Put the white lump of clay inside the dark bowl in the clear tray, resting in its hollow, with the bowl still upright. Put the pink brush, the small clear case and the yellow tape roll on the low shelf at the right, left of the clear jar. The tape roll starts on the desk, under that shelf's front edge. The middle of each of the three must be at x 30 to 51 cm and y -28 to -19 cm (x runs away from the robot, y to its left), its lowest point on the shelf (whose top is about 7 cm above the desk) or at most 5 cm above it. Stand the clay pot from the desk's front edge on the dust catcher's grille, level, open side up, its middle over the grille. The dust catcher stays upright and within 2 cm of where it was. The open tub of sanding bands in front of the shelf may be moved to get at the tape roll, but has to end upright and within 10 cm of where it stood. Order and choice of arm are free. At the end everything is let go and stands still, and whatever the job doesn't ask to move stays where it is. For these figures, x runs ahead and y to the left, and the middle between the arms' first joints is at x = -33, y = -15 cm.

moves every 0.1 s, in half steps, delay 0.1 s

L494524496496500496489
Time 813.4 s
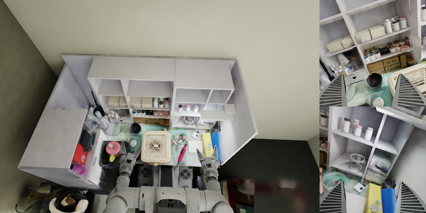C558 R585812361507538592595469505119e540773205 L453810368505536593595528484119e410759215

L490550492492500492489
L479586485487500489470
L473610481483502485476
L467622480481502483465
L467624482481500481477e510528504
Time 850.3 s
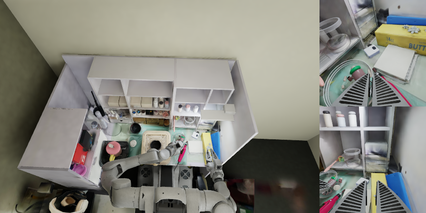C558 R596833364498536593600500502021e592775203 L552860386555564553553522418005e424788324

L498520496500500500523
L498512494500500500523
L498508494498500500518
L498508494
L498508494
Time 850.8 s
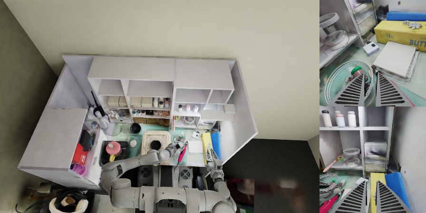C558 R596833364499536593600500501021e592775203 L552862386555564553553522418026e425789323

L496508494
L498506496
L494480494
L490458490
L484416495502500500514e480492491
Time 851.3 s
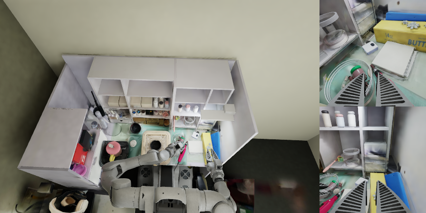C558 R596833364499536593600500501021e592775203 L551861385555565552553521418026e424788323

L480392497502500500514e480488495
L484398497500502500530
L486406507500502502525
L491428512502502502523
Re488506499 L498448508502502500513
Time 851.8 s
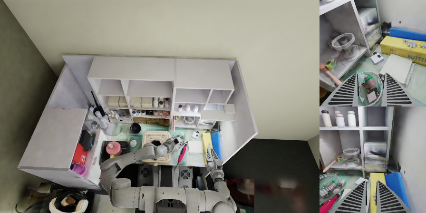C558 R596833364499536593600500501021e592775203 L547837386555565553553521418062e420784324

Re488506499 L498472504500500500507e497480516
L500488500e495482512
L498494504
hold
hold
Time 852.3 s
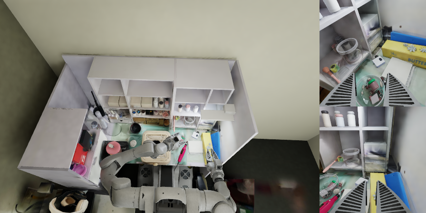C558 R596833364499536593600500501021e590776202 L546832387555565553553521418070e420781327

hold
hold
L504496502e500496502
L512490505504504498500e500490508
L525478513508508498500e501482516
L533468520514510497500e503470526
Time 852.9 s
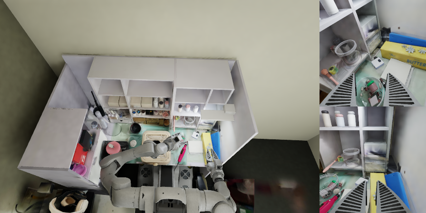C558 R596833364499536593600500501021e590776202 L548831387557564552551522417070e420780329

L543456528518512497500e506460536
L548446532520516497500e504450540
L552436534524520497500e504438542
L553434530528526497500e502428542
L551430526532530501500e502420542
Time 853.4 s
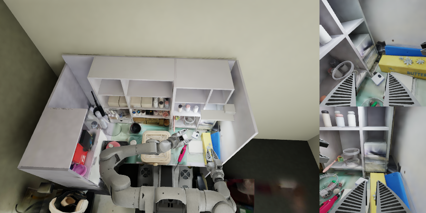C558 R596833364499536593600500501021e590776202 L561822390567554551538534414070e422768337

L545434520534532504500e504412540
L539440510534536506500e504404536
L526448505537540512500e499398528
L508460502537544518500e497394520
L488478495535546524500e495390512
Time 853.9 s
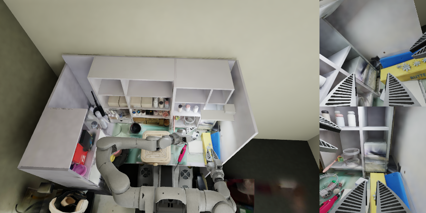C558 R596833364499536593600500501021e590776202 L571812388579548539505558419070e422747345

L462496494535546530500e492390502
L436510497536544534500e490390492
L406524502534542540500e487392485
L376530512530540547500e485396475
L349534519528538551500e482402467
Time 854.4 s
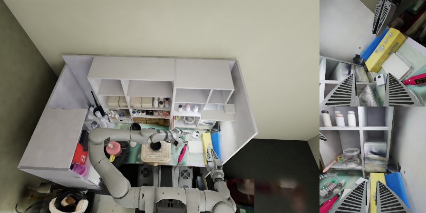C558 R596833364499536593600500501021e590776202 L554821382573565521454569444070e420722345

L325532528526532553500e480410461
L307526533523528555500e480418457
L296516538519524555500e482426453
L292504538517520553500e482434453
L295492536514516551500e482442451
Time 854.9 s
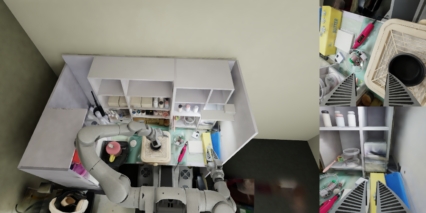C558 R596833364499536593600500501021e590776202 L505833385538591517413542472070e416702335

L307482533512512547500e482452453
L323478528510508542500e484460457
L349474521510506534500e484468461
L379472518507506528500e488476467
L413476514505504522500e491484476
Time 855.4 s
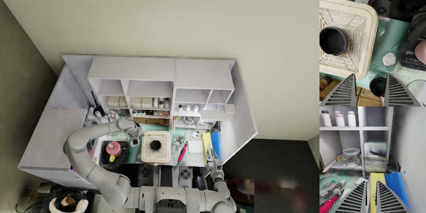C558 R596833364499536593600500501021e590776202 L460831390504598522402508483070e412692326

L446484511505502514500e495490486
L476492507e498496494
L494496504
hold
hold
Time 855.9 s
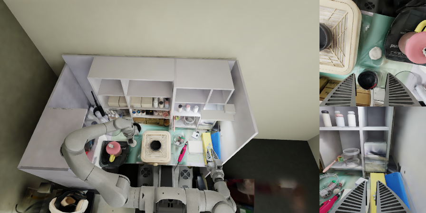C558 R596833364499536593600500501021e590776202 L450829391497597524401500484070e411691323

hold
L496514502498514500500
L494530500496526500500
L486556499492542502500
L486574497488556505500e508544540
L484582493486560505500e512550547
L481590485484560505500
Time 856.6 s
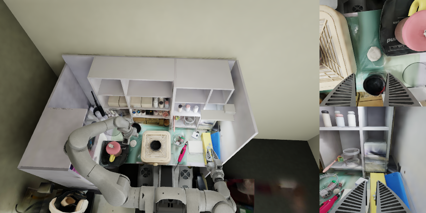C558 R596833364499536593600500501021e590776202 L449839393503598520402499520070e413695329

L483580489486556505500
L486570493488552505500
L490552494492538502500
L496538496494526500500
L500518502498512500500
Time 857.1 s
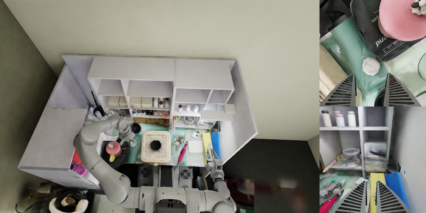C558 R596833364499536593600500501021e590776202 L445856391507599508420500560070e418704338

L502506504
L502500506
L504500504
L504500504
L504500504
L504500502
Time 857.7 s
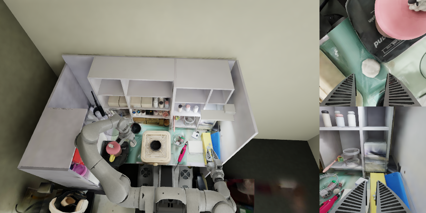C558 R596833364499536593600500501021e590776202 L445858391506599508422500562070e420705340

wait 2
L504520502
L504542504
L504560504
L502568504
L500556502
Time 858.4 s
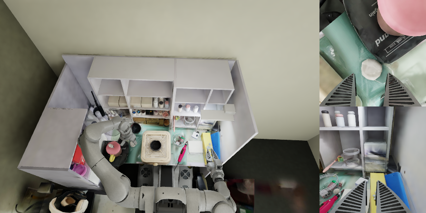C558 R596833364499536593600500501021e590776202 L446866392507599508422501562070e421710343

L498542500
L498526502
L498520502
L500510504500502500460
L498502504500502500460
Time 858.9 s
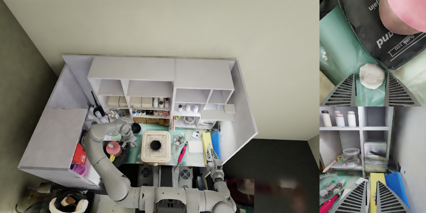C558 R596833364499536593600500501021e590776202 L446874391507599507422501562062e424716346

L500498504502500500460
L498498504502500502460
L500498502500500500460
L502498500500500500460
hold
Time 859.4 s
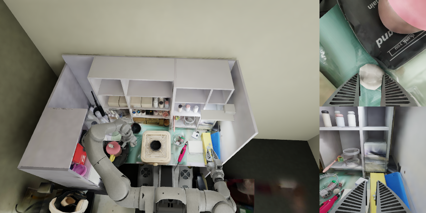C558 R596833364499536593600500501021e590776202 L446875392507599508422501562051e424717346

hold
hold
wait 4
L500476498
L500454496
L496428496
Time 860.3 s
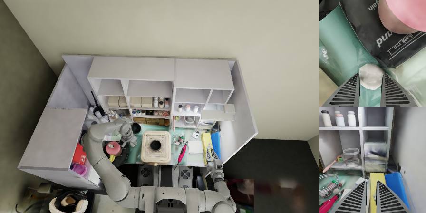C558 R596833364499536593600500501021e590776202 L446871392507599508422500562051e423714345

L494412494
L499426518500494500490
L502448540500490500490
L506476580502482500490
L509494606500476502490
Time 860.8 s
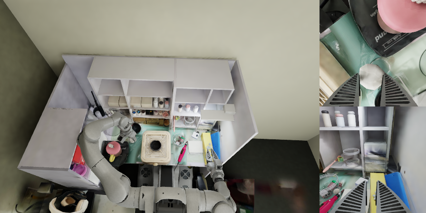C558 R596833364499536593600500501021e590776202 L447855396507599508418501558051e424706342

L507508610500474502490
L507514606500474502490
L504530578498482502490
L507544554498490502490
L503548526
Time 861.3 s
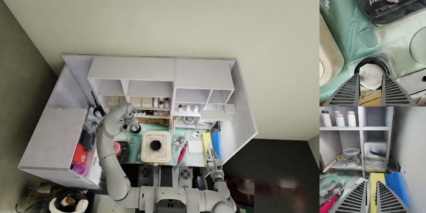C558 R596833364499536593600500501021e590776202 L449857421505599510408501540051e442717352

L502546510
L498528502500500502514
L498512504500500502505
L500502506
hold
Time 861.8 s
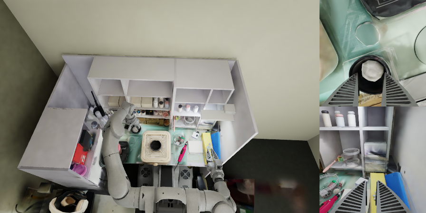C558 R596833364499536593600500501021e590776202 L450864423504600509408500538056e448725355

hold
hold
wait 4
L498476498
L498452496
L501416486
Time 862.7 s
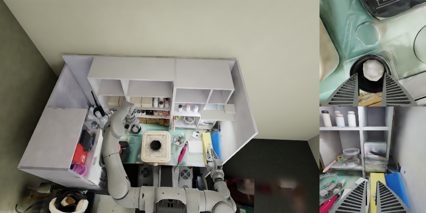C558 R596833364499536593600500501021e590776202 L450861423504600509408500539056e447722354

L505392476
L506388468
L508400462
L506426468
L503448476
